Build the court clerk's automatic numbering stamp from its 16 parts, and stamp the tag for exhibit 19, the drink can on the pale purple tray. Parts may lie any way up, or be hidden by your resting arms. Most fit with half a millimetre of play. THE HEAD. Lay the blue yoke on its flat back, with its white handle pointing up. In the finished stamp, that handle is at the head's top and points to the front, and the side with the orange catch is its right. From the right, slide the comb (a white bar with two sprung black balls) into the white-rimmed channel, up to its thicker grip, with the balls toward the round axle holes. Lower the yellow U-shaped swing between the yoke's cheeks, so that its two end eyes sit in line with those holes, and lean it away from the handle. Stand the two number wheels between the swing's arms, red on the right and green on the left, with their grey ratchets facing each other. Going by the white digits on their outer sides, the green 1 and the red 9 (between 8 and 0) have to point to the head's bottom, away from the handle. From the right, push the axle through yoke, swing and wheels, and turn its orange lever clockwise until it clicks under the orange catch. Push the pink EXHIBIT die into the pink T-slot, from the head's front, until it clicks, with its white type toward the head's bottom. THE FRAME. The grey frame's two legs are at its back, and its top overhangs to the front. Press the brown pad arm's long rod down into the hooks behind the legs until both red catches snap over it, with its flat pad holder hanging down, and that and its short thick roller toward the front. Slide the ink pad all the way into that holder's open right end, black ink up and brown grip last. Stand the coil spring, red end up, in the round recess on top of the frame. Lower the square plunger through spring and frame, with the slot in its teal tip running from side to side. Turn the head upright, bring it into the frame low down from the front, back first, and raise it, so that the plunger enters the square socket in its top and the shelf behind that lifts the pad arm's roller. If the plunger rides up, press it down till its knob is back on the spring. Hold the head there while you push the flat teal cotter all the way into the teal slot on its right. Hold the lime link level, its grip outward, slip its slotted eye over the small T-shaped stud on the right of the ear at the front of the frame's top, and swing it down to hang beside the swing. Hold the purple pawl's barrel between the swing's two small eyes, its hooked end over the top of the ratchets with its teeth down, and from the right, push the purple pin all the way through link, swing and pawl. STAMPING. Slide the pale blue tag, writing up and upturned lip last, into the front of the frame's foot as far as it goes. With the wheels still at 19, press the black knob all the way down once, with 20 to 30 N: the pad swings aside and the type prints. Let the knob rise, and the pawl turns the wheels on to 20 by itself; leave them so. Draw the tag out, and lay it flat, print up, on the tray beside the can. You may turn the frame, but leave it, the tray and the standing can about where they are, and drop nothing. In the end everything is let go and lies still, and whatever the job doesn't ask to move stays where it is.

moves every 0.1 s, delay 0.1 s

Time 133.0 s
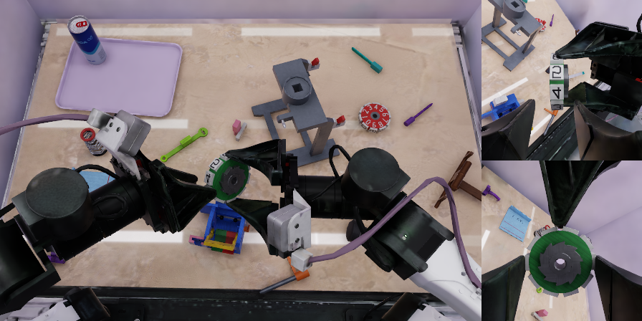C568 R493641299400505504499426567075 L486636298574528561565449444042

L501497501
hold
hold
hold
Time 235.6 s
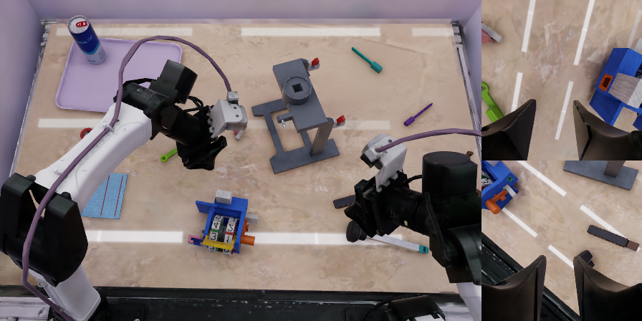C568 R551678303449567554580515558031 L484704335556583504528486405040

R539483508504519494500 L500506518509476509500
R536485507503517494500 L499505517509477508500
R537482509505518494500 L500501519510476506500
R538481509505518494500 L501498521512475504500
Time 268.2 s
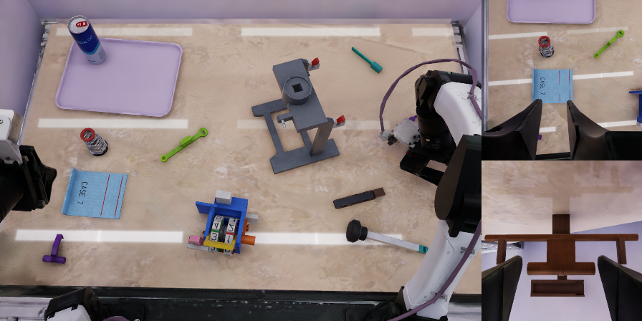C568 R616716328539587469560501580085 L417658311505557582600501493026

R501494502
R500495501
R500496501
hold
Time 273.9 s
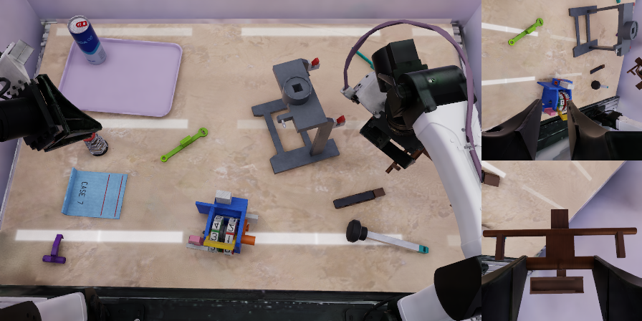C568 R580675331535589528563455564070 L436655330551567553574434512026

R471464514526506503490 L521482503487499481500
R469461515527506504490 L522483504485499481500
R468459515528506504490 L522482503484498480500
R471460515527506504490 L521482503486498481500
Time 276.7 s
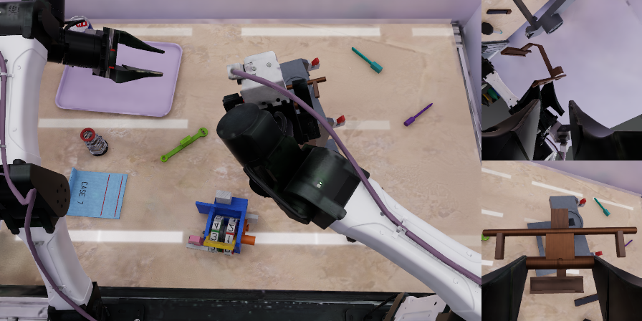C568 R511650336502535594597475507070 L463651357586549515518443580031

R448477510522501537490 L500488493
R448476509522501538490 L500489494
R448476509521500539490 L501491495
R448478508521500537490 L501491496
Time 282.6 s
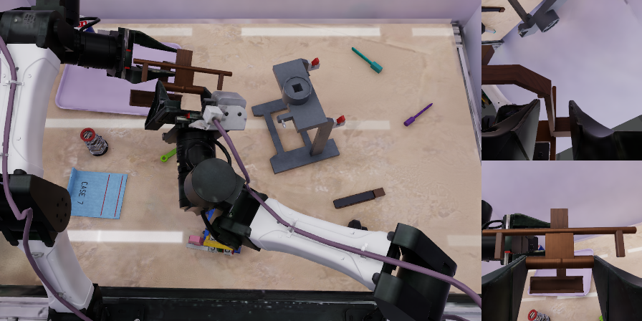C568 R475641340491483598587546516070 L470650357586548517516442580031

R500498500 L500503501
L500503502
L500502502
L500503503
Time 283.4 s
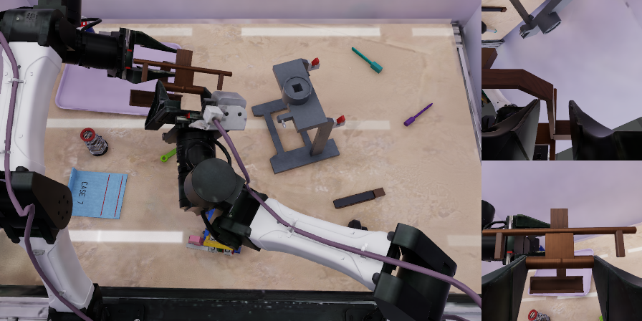C568 R475641340491483598587546516070 L470652357586549516517444581031

L500498499
hold
hold
hold
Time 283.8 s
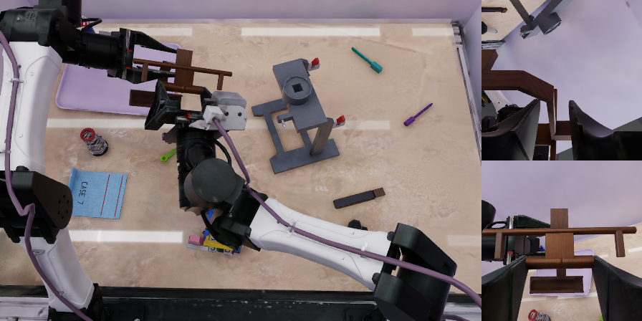C568 R475641340491483598587547516070 L470652357586549516517444581031

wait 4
L500498500501500499469
L500498500501500499469
L500498500501500499481
L500498500500499499495
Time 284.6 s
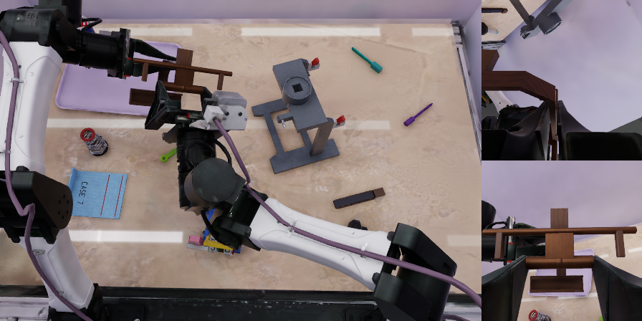C568 R475641340491483598587547516070 L470652357586549516517443580006

L500499500499499499495
L500499500499499499495
hold
hold
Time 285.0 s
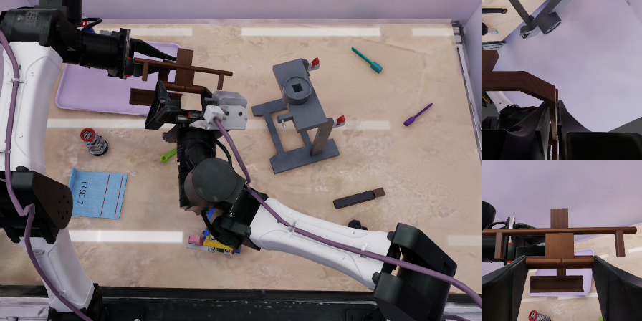C568 R475641340491483598587547516070 L470652357586548516517442580006

hold
hold
R500499500500500500516
R500499500500500500516
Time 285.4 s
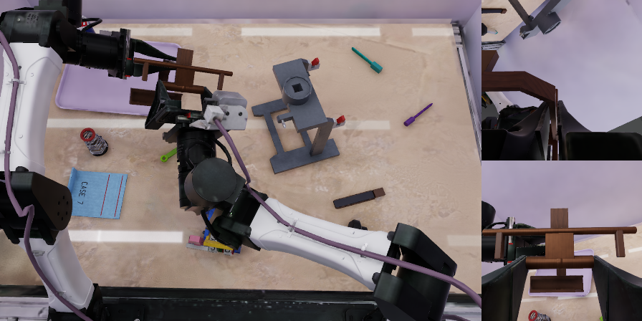C568 R475641340491483598587547516070 L470652357586548516517442580006

R500499500500500500516
R499502500 L500498499
R499505500 L500498498
R499506500 L500498498
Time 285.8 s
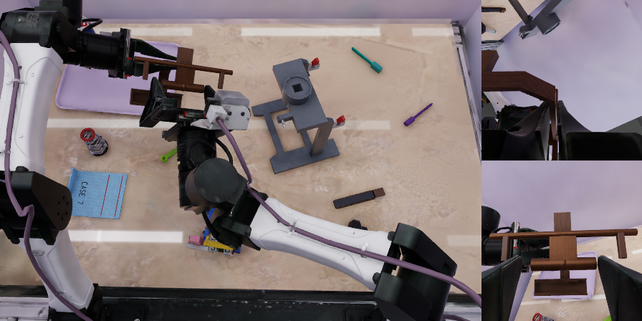C568 R476640340491482598586549517085 L470652357586548516516444581006

R499506500 L500498498
R501507499499501497500 L500498498
R502507498499501497500 L500498498
R504506493 L500498498
R507506489499502499500 L500498498
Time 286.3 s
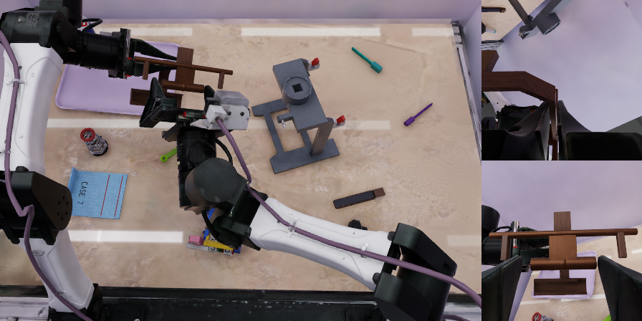C568 R475640340491482598586549517085 L470652357586548516516444581006

R508508484499503498500 L500498498
R509510483499504498500 L500498499
R509512488499504497500 L500498499
R507512490499503497500 L500498499
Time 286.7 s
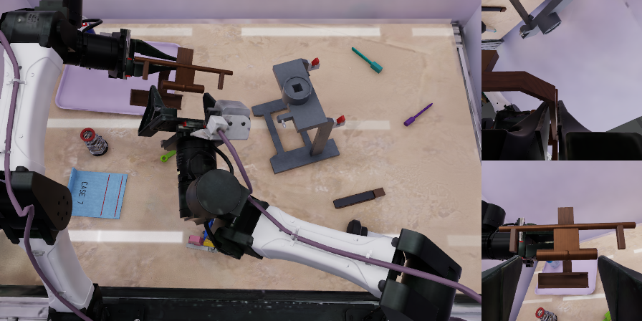C568 R475639335490482598585550518085 L470652357586548516516445582006

R507512492499503497500 L500498500
R506511491499502497500 L500498500
R504510490499502497500 L500498500
R504511490499502497500 L500498500
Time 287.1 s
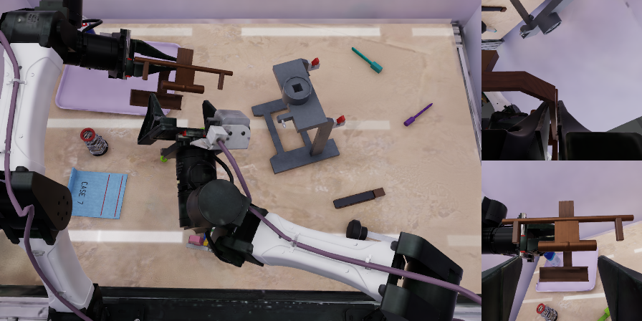C568 R475640332490482598585550518085 L470652357586548516516444581006

R504511492499502497500 L500498500
R505512495498502496500 L500498500
R506511498498503496500 L500498500
R506510499499503496500 L500498500
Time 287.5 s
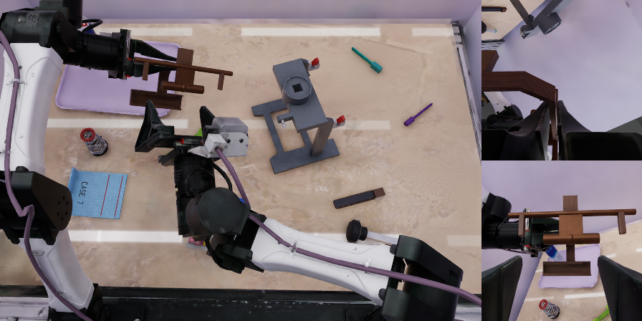C568 R475640331489481598584550519085 L470652357586548516516444581006

R506511499498503496500 L500498500
R505512499499503496500 L500498500
R505512499498503496500 L500498500
R504510500499502497500
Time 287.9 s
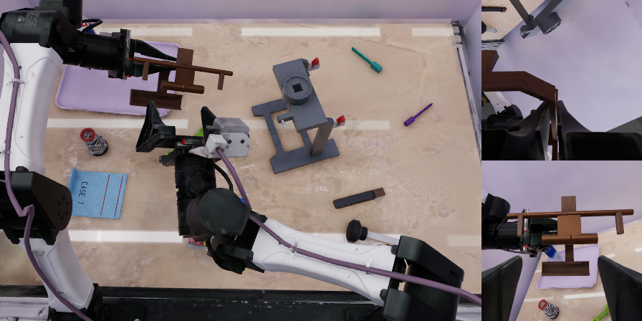C568 R475641330490482598585549518085 L470652357586548516516444581006

R503507500
R502503500
hold
hold
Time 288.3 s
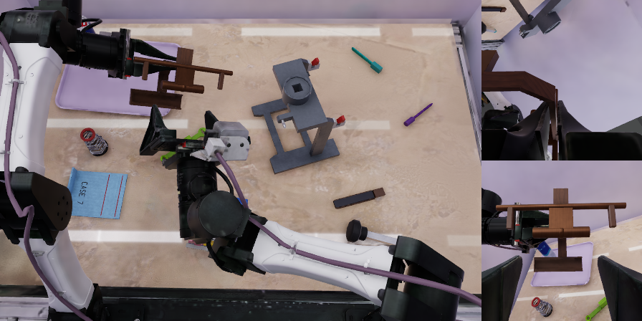C568 R476643330491483598587547516085 L470651357586548516516444581006

hold
hold
R504501498501496499500
R508504495502491498500
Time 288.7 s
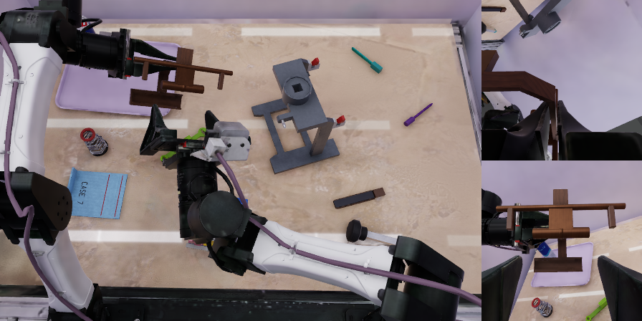C568 R476643330491483598587547516085 L470651357586548516516444581006

R511505493503487497500
R510503493504484498500
R508506493503484497492 L500501498
R507514494502484495492 L500501496499501500495
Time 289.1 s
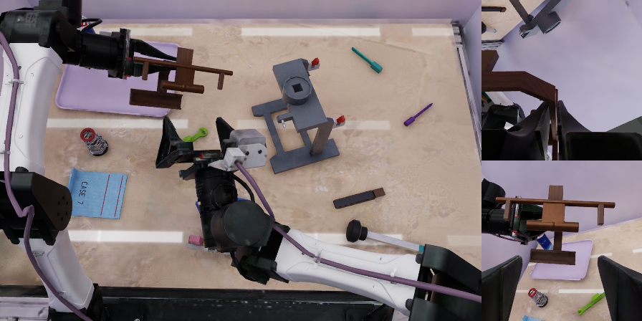C568 R482644326479481596586543527083 L470651357586548516516444581006

R505519492500484492494 L509508486503507503495
R504522491500484491500 L518516476507514506495
R509523486500481490495 L525521470510519508495
R515525482501477490495 L530525465511522509495
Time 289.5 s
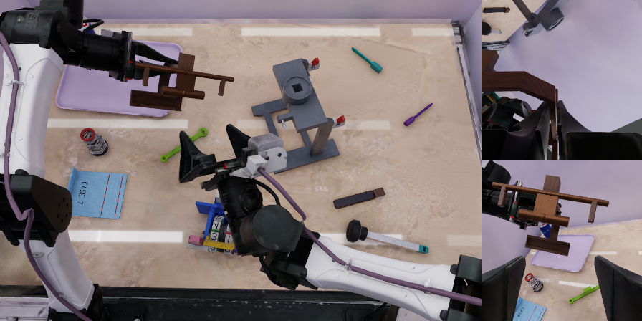C568 R486648323465482592585536539076 L473651353586549512525438574006

R520526478502474489492 L529528465511522510495
R521524476503473490495 L527531467511522510495
R518524474503471490492 L525531468512521510495
R516527473502470489494 L525531468512521510495
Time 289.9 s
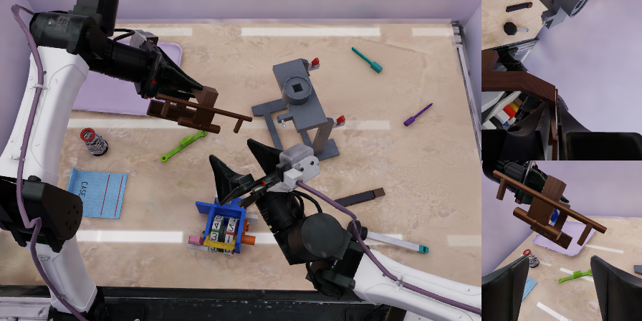C568 R497654316445482582577527558068 L483655343584554501544430556006

R516529472501470488492 L525531468512521510495
R516530469501469488495 L525529469512521510495
R516531467500468487492 L525529470513521510495
R517533466500468487494 L525530472514521510495
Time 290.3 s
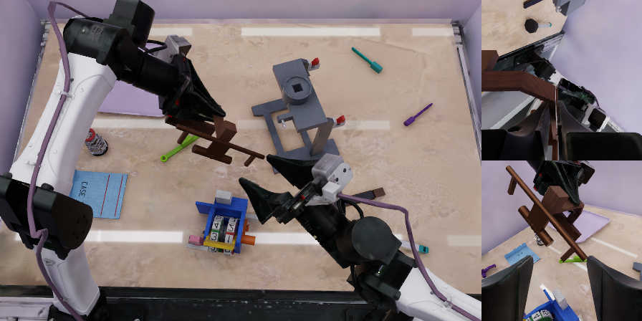C568 R507658309427484566564518575059 L493660334580560492559427534006

R518533466500468486492 L526531475515521509495
R518534464500467486495 L527532479516521509495
R517530466500469488492 L525530480515519509495
R514525468500471490495 L521529482513516509495
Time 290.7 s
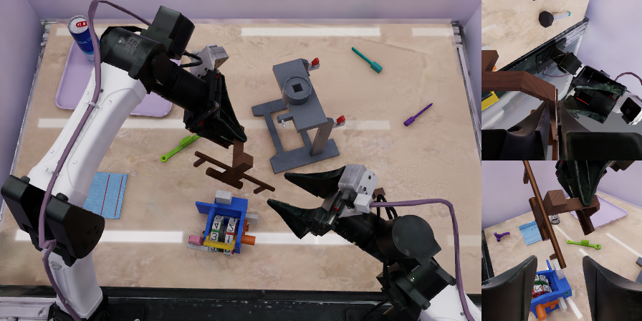C568 R516663303412489547546509588050 L502664325574566485567427507006

R511521472500475492500 L517527486510513509495
R501513480499481494500 L513525489507510508495
R494508488498487496500 L509523491505508507495
R490505495497492498500 L508521494503506506495
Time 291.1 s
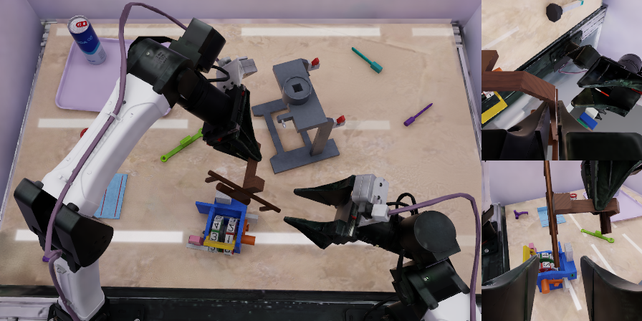C568 R518665297405492530530504595047 L507666319569570482570429492006

R490501500498496499500 L507520495502505506495
R490498503 L506520496501504506495
R491495506 L506519496501504506495
R491492508 L506519496501504505495
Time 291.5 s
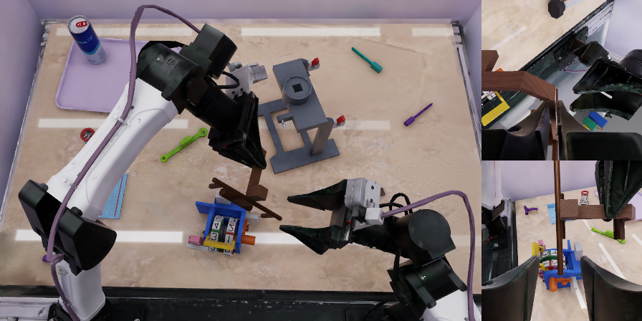C568 R516667294403494525525505597047 L509667316567572481571431486006

R492489510 L507519496501504505495
R494489510 L505519498500502505495
R496489510 L504518500500501505495
R497491509 L502518503499500505495
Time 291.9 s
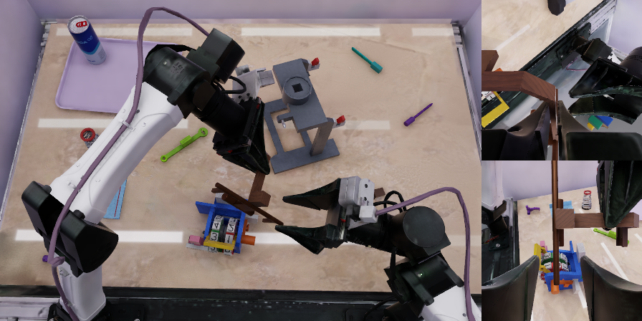C568 R514667295403495525525505597047 L510668314566573480571431483006

R497491508 L501518504499500505495
R497491508 L501517503499500504495
R497491508 L502517503499500504495
R498493507 L502517503499500504495
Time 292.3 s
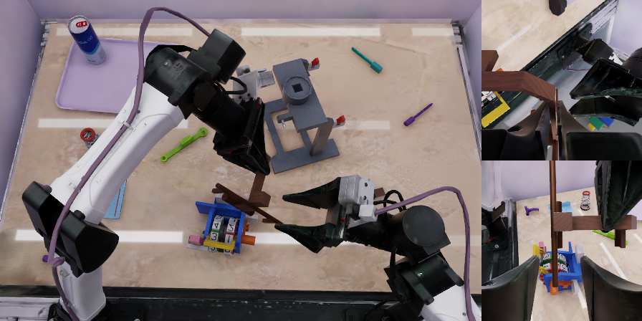C568 R514665296404494526526505597047 L510668315565573481571432482006

R499496504 L502516502498500504495
R500498501 L501515501498500503495
L500512501497500503495
L499507500
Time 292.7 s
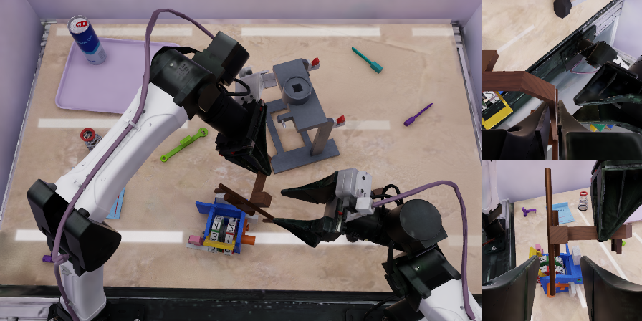C568 R514666298404495527527506596047 L510672315563575480573434483006

hold
L499497499
L499495499
L499495499
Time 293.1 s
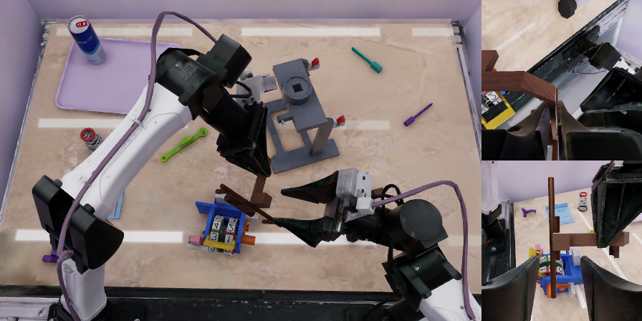C568 R514665298404494527527505596047 L510673315562576480574435484006

L499495499
L500495499
L500495500
L501495500
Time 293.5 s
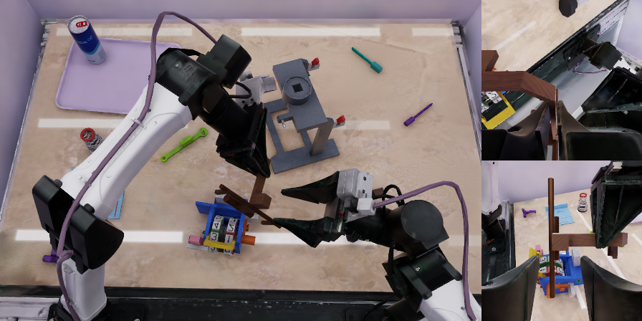C568 R514665297404494527527505596047 L510673315562576479574435484006

L501496501
L500498500
hold
hold
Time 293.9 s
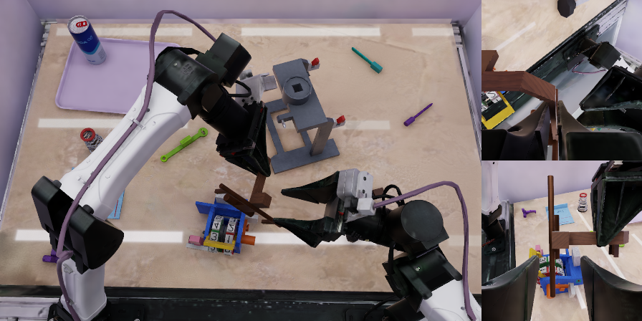C568 R514665297404494527526505596047 L510672315562576480574435483006

hold
R496498503501500502500
R492495506501501503500
R488495507501501503500
R487495507500502503500
R487496508500502503500
R489496507500502503500
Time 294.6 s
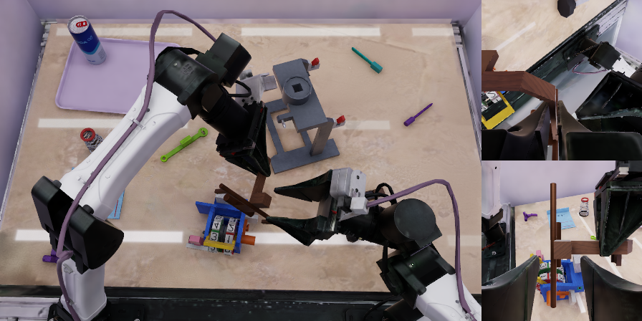C568 R510665298404493526525506597047 L510672315562576480574435483006

R492494506500502503500
R493495505
R492498504500501501500
R491502503
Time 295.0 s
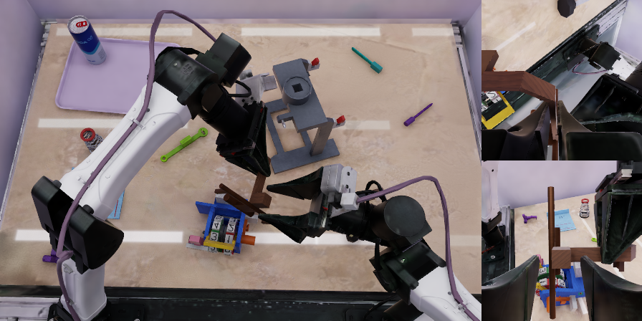C568 R507664299404492526525506597047 L510672315562576480574435483006

R493501503500500500500
R497500503
R499498504
R500498503
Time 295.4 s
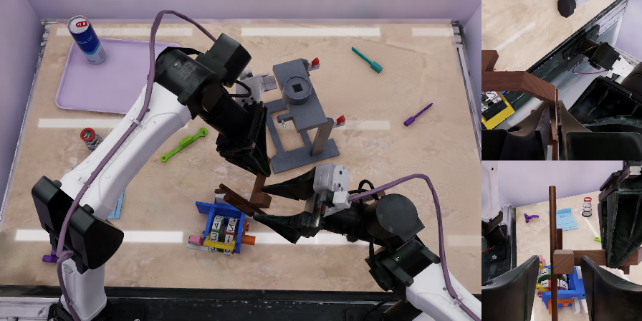C568 R505665299403493525525507597047 L510672315562576480574435484006

R500498503
R500498503
R500499503
R500500503
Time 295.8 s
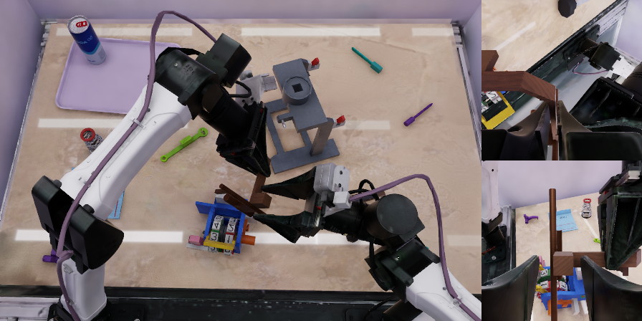C568 R505665299404492525525506597047 L510673315562576480574435484006

R500499502 L500498500
L500498500
hold
L501498499
